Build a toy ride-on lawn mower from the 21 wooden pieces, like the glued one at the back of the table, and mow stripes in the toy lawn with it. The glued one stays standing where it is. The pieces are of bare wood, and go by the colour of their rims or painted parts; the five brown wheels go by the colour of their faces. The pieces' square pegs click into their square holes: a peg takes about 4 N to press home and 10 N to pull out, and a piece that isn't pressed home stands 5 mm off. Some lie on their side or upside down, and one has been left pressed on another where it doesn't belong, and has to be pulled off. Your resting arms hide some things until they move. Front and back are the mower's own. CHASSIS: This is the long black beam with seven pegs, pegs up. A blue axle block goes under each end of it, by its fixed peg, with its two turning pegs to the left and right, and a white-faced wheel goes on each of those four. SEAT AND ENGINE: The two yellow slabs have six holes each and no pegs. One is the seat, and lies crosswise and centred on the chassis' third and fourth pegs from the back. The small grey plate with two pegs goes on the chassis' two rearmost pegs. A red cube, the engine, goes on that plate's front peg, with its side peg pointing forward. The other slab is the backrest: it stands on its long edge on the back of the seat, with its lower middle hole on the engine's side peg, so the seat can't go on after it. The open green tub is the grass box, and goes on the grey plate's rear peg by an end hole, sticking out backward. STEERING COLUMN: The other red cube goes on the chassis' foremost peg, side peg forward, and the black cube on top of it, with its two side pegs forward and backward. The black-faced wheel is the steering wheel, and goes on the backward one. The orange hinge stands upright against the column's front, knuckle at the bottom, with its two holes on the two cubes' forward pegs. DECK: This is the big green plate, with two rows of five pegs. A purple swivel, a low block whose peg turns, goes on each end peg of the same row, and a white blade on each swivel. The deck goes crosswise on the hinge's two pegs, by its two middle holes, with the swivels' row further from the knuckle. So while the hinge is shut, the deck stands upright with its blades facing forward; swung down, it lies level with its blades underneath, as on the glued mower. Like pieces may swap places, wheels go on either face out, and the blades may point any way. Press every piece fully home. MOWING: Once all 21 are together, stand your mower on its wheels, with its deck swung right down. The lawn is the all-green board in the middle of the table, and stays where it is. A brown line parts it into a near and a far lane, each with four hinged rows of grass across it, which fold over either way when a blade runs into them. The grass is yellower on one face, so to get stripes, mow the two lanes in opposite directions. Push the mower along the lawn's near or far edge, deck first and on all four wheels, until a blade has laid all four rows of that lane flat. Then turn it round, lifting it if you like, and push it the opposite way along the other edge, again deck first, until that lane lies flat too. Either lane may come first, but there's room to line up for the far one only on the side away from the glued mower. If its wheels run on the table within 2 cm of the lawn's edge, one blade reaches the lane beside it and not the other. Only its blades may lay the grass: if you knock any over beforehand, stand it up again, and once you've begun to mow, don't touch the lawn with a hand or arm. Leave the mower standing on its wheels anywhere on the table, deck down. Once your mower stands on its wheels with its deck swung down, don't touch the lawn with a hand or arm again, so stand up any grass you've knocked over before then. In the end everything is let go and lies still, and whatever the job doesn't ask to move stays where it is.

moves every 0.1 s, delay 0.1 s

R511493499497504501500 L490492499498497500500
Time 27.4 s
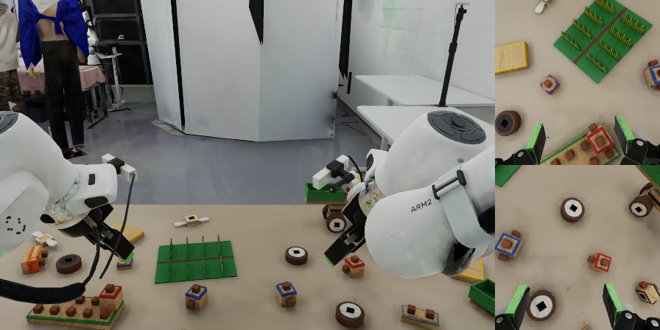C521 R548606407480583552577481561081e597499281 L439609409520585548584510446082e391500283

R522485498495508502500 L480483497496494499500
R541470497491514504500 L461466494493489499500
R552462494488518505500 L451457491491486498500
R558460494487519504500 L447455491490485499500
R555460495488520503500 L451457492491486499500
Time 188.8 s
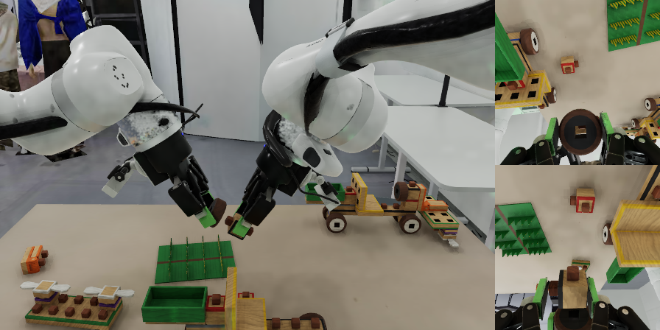C521 R497591404450587500500500400043e585502304 L487587402550587500499501600052e402502300

L502496500
hold
hold
hold
hold
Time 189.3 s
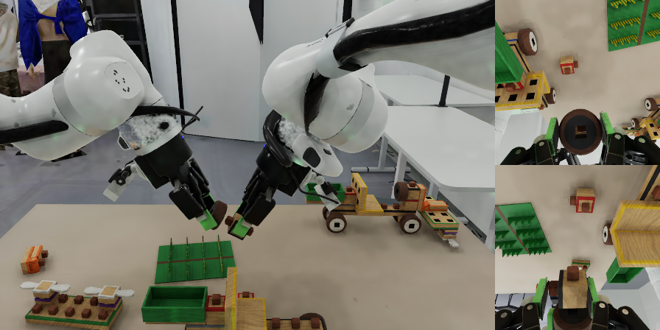C521 R497591404450587500500500400043e585502304 L487587402550587500500500600052e402502300

hold
L502501501
L505503501
L505503501
L504502500
L503501500
L504502500
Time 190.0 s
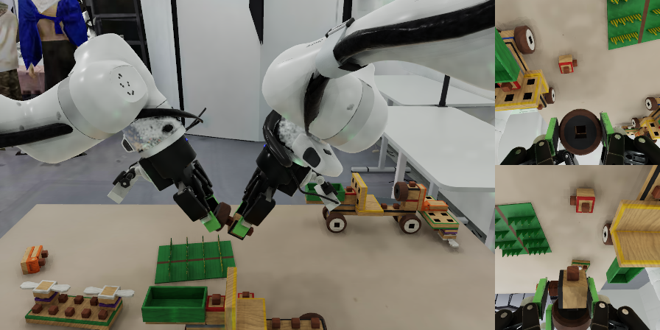C521 R497591404450587500500500400043e585502304 L489588403551586500500500600052e403502301

L505503500
L505503500
L505503500
L506503500
L507504499
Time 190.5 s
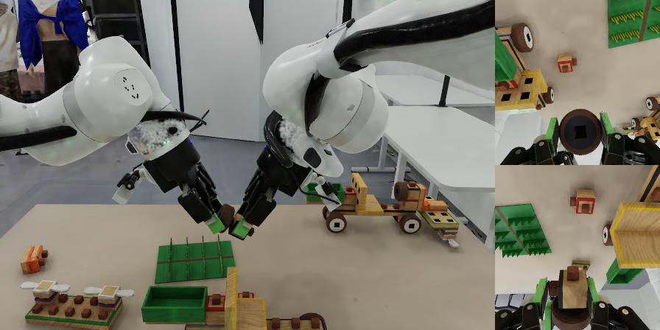C521 R498592404450587500500500400043e585502304 L491589403551586500499500600052e403502302

R498498499 L508505499
R497498499 L508505499
R497497499 L509505499
R496496499 L510505499
R495495499 L511505498
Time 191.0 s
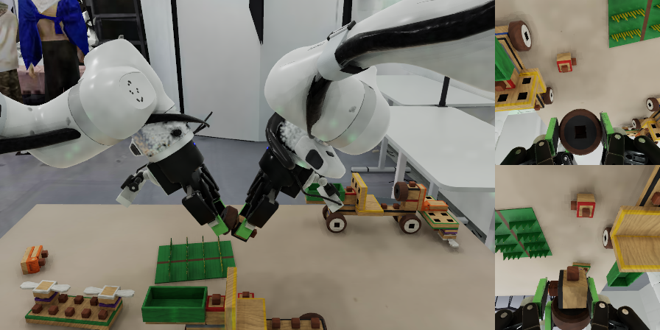C521 R499593405451587500500500400043e586502304 L492591403550586500499500600052e403503303

R493495498 L500500500
R492494498 L500500500
R492495498
R496497498 L503502500
R496497498 L503503500
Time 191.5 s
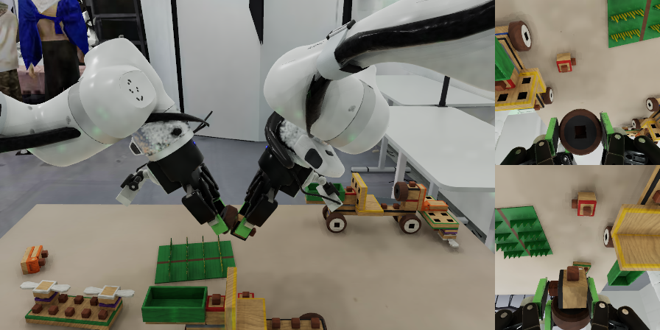C521 R499592405450587501500501400043e586501304 L492590403550586500499500600052e403503304

R496497498 L503502500
R496497498 L505504500
R496497498 L507505500
R496497498 L509506500
R495496498 L510506500
R494495497 L510506500
R492494497 L511506499
R491494497 L512507499
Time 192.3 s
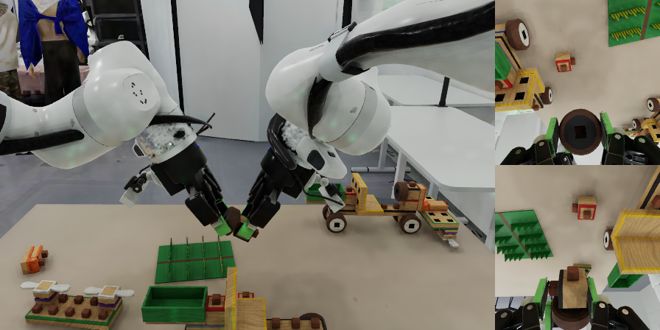C521 R500593405451587501500501400043e586502304 L494591404550586500499500600052e404503305

R490493497 L513507499
R489492497 L512506499
R488492496 L510505498
R487491496 L509504498
R487491496 L509504498
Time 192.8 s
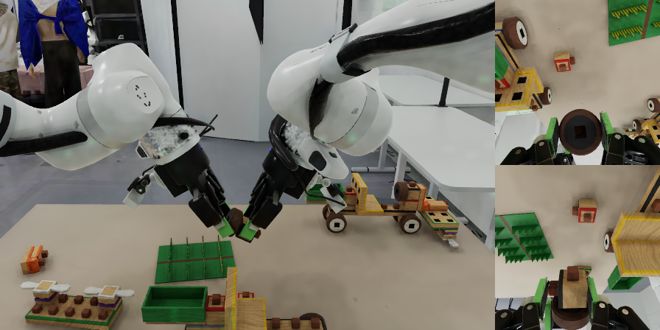C521 R501593405452587501500501400043e586502304 L494592404550587500499500600052e404503306

R487491496 L509504498
R487492496 L509504498
R487492496 L509504498
R488492496 L509504498
R488492496 L507504499501500499490
R488492496 L505504500501500498490
R488492496 L507505500
R488492495 L509506499
R488492496 L512507499
R488492495 L513508499
R487491495 L514508499
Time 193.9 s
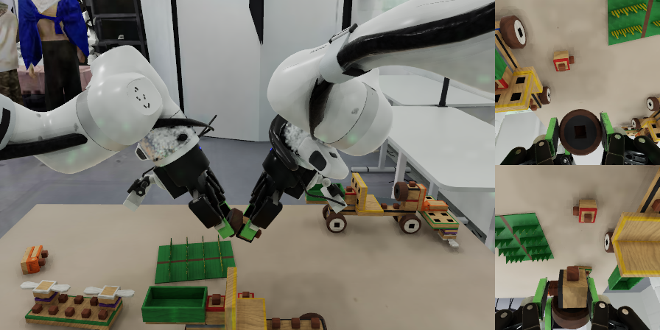C521 R501594406452588501500501400043e586501304 L495593404551586501499500600052e404503306

R486490495 L515507499
R485490495 L514506499
R485490495 L513504499
R486492495 L511502499
R486493494 L511501499
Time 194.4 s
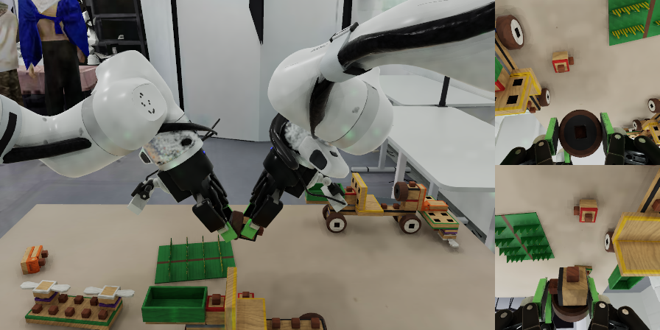C521 R501593406451587501500501400043e586501304 L496594404551586501499500600052e404504306

R487494494 L511501498
R487494494 L511501498
R487494494 L511501498
R487494494 L511501498
R487494494 L503500497
R487494494 L494499496
R487494495499500502514 L495499496
R492496497499500501509
R499493498499500501509 L504502500
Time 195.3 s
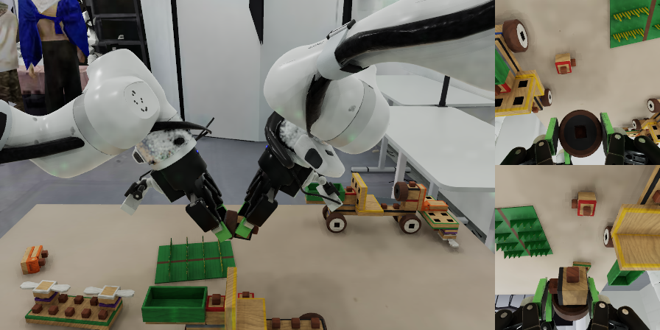C521 R498592405450587501500501400046e586501304 L494594403551586501499499600052e404503305

R502489498 L503501500
R509477499495501501500 L503500501501502500490
R515469500492503500500 L502501500503504499490
R518474505482507499500 L501500502510511495490
R514483506474510498500 L499499502515518491490
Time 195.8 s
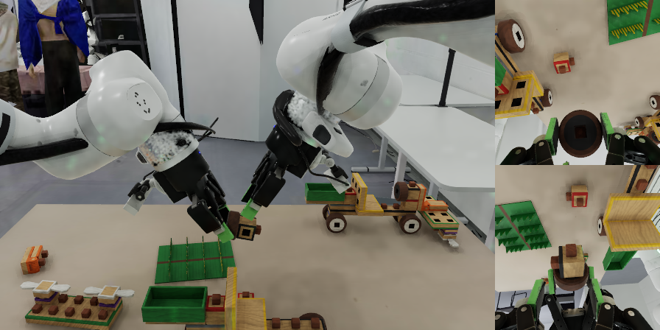C521 R503580404449586493493488401052e587502306 L495594404554584502508492599052e404503305

R508490510468511496489 L498499501520523489490
R508490513467512494489 L498498502524525488490
R505492508470510494493 L499497502526524488490
R502497505473509494500 L498498501525523489490
R500500502485504496500 L498498501517514493490
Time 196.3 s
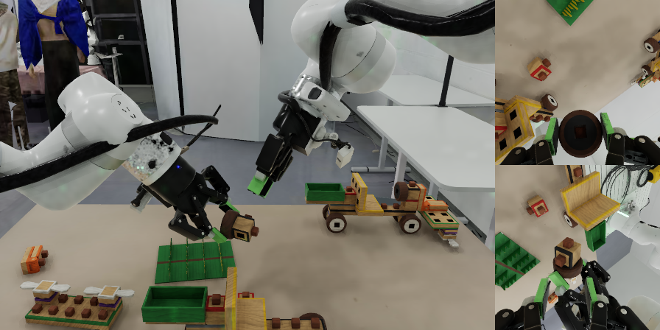C521 R505577408451576457471440426041e584509324 L495593405571570508542450576052e403502302

R498504499493501498500 L499498501516512493490
R497507493495502498500 L500497500522516493490
R497508494496501498500 L499498500518512493490
R500506499 L498500500510507496490
R502501501 L500497499504504498490
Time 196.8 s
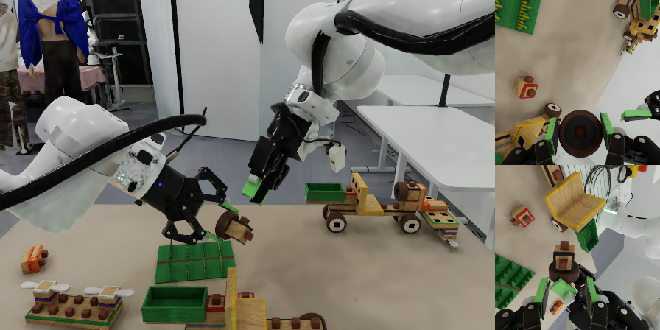C521 R503579407452573452469434431041e583513329 L494593406579561511548428551052e402502302

R503501500 L500497499
R503502500
R503502500
R502501500
hold
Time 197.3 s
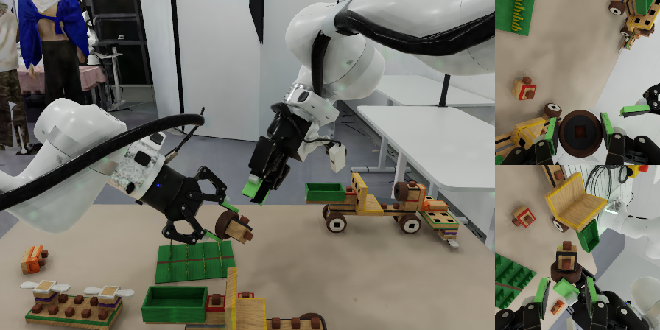C521 R504579407452574452468435431041e583513330 L495592406580560511548427548052e402502302

hold
hold
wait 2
R495510494
R489519487
R487524485500501500500
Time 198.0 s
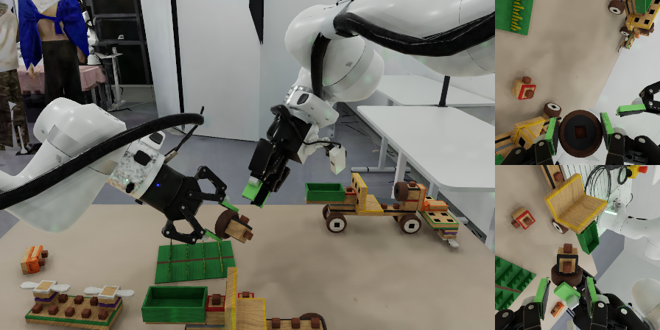C521 R502583404453573451468434432041e582512329 L494592406580559510548427548052e402502301

R488519487
R493512491
R494510493
R496505496501501500460
R499501499501501500460
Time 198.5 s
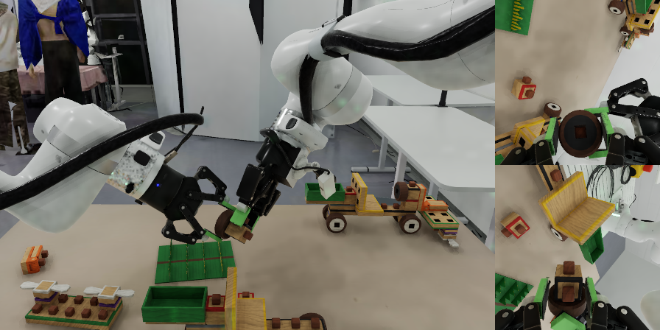C521 R498590400453574452468434432039e581511327 L494592406580559510548427548052e402502301

R500499500500501501462
R500500500500501501468
R500500500500501501468
R500500500500500500468
hold
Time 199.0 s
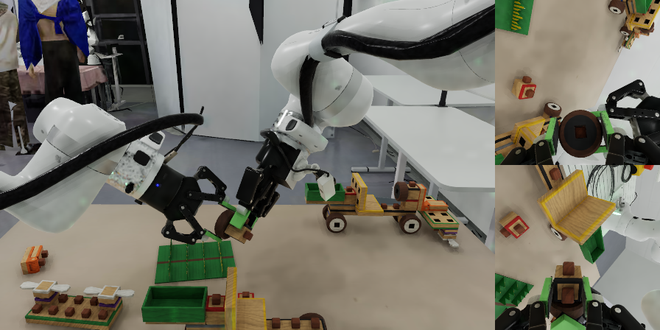C521 R498590400452573452467434432032e581511326 L494592405580559510548427548052e402502301

hold
L500501501500500500522
L500501501500500500522
L495497500501500500522
L490493499501500500514
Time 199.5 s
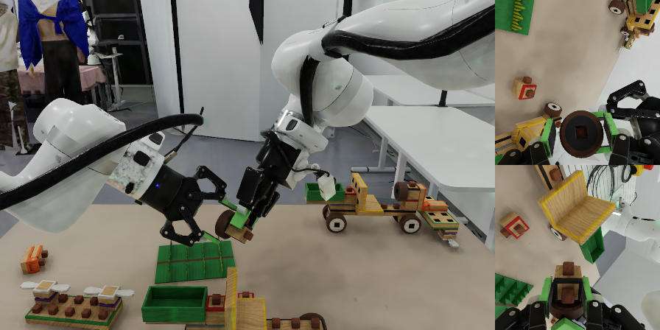C521 R498590400452573452467434432032e581511326 L494592406580559510548427548064e402502301

R500501501503498501490 L471491500505503502505
R500501501505495501490 L456493501509507504500
R501503503513487503490 L442503508514512507500
R501504504520479505490 L441513511519516509500
R502506505523474505490 L440520514521518509509
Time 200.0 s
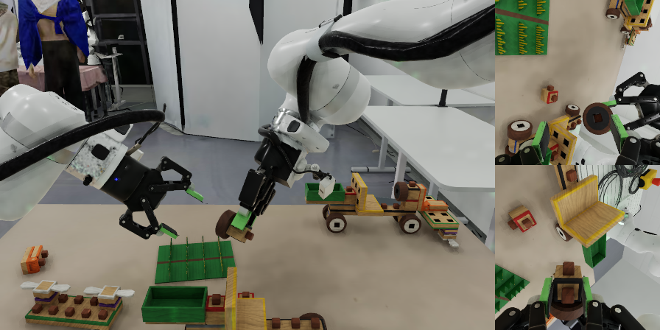C521 R498590401455578455481443420032e581511326 L474591408576564512559424527073e399501296

R503507505523472505490 L441519513520519509509
R502507506522470504490 L440518514520520510506
R502507506522469503490 L440518515520520510500
R502506505521468501490 L441518515519520509500
R502506505520468501490 L440519515518521509500
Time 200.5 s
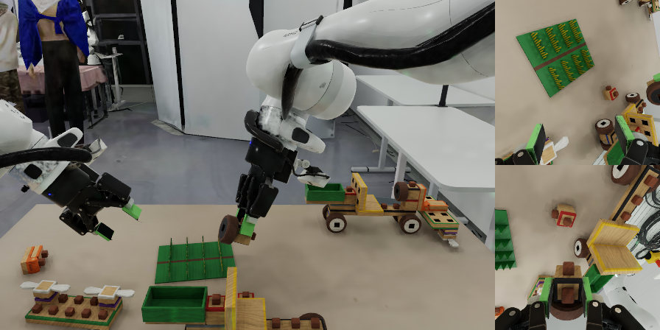C521 R499594404471591471541484410032e579510323 L439602417567573513573439469082e394502301

R503509503518467500490 L440518515518521509500
R503512502518467499490 L440518516518522510500
R503514500516466497490 L441518515517522510500
R502513498515465496490 L441518516516522510500
R502516495513466495490 L440518516516523509500
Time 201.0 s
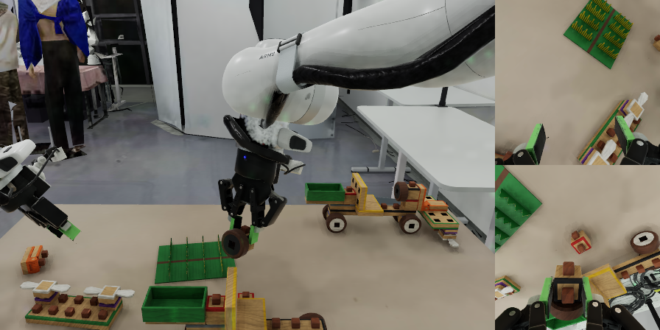C521 R500599405486598485584504447032e578508320 L410611424558580513562466429082e390504309

R502520491513466495490 L440518515515523510500
R502531483511470495490 L444517514514522509500
R502537479509475495490 L447516514513522509500
R502530486505486497490 L464511510509515506500
R501518494502494499490 L479506507504509503500
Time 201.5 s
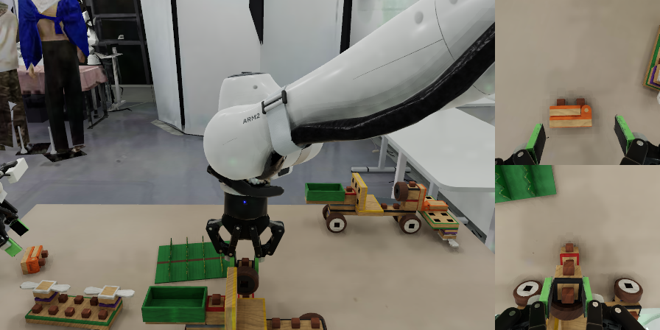C521 R501613398499600499600501498032e577507316 L380620431549586514532497405082e384508319

R502504500 L495501502502504501500
R500502500 L498500500
hold
hold
hold
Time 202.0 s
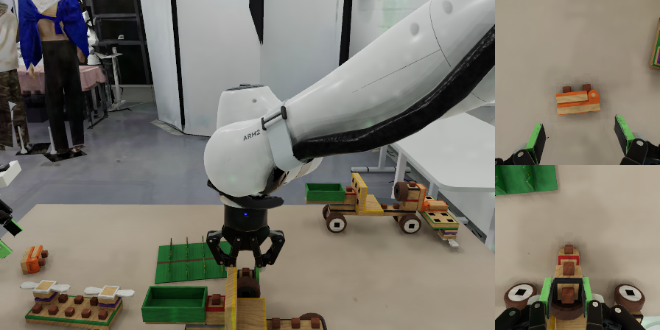C521 R501615397499600500600501502032e576507316 L377621432548586514527500404082e383509321

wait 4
R501503500
R501506500
R501506500
R500504500
R500503500
R500504500
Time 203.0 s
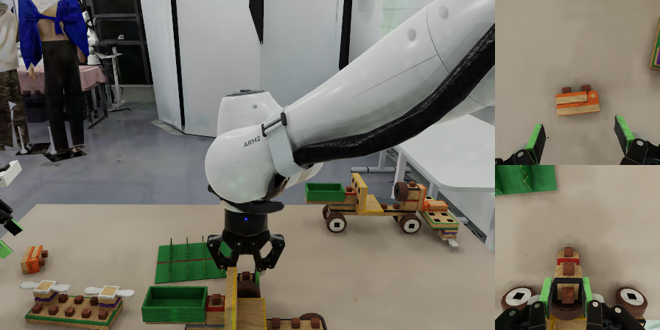C521 R502618397499600500600501502032e576507316 L377621432548586514527500404082e383509321

R500506500
R500505500
R500505500
R500505500
R500507500
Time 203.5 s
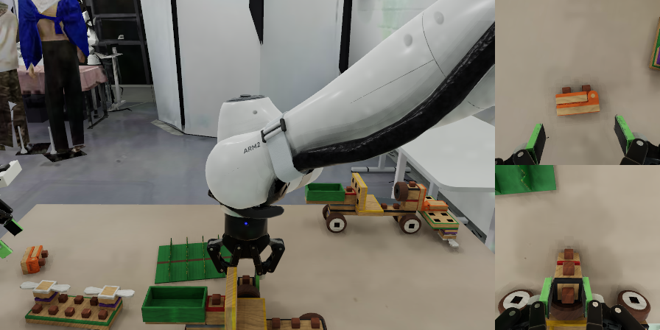C521 R501620397499600500600501502032e576508317 L377621432548586514527500404082e383509321

R500508500
R500508500
R500500500
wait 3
R502495506500502500490
R503489511500505500490
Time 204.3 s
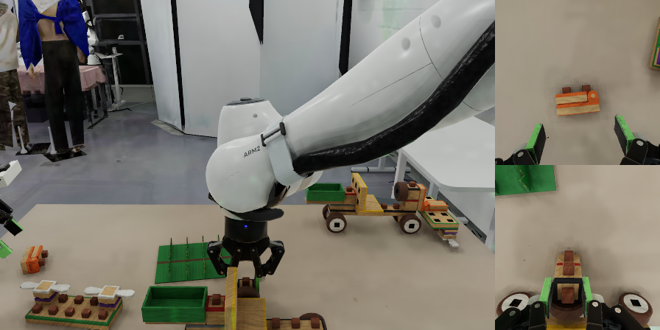C521 R501621398499600500600501501032e576508318 L377621432548586514527500404082e383509321

R509483526500512500490
R512482537499519500490
R517484529499526500490
R519486513499531500490
R521483486500535500490
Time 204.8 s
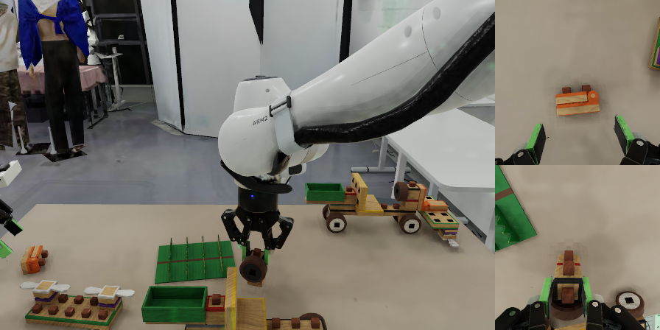C521 R509613411499600500592501461032e578508318 L377621432548586514527500404082e383509321

R524481472500537500490
R525481457500538500490
R524482451500538500490
R523483446500538500490
R524483446501538500490
